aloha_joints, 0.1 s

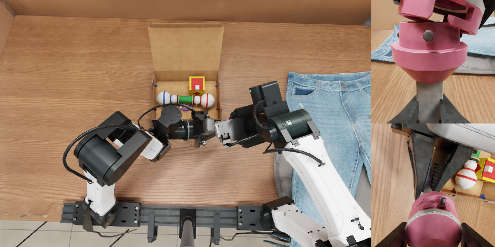R joints 21 69 59 -57 -13 -87, 243 -122 191, 30 35 -89, 88 26 39, 41. L joints -37 114 35 68 46 13, 255 -101 120, 9 -99 -14, -99 -8 -9, 16. Camera -8 6 910, 33 1 -94, 3 -100 0
[-0.645, 1.992, 0.603, 1.186, 0.810, 0.230, 0.17, 0.363, 1.197, 1.037, -0.993, -0.228, -1.514, 0.46]

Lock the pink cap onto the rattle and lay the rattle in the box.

[-0.646, 1.993, 0.605, 1.199, 0.820, 0.232, 0.00, 0.364, 1.240, 1.072, -0.991, -0.232, -1.519, 0.39]
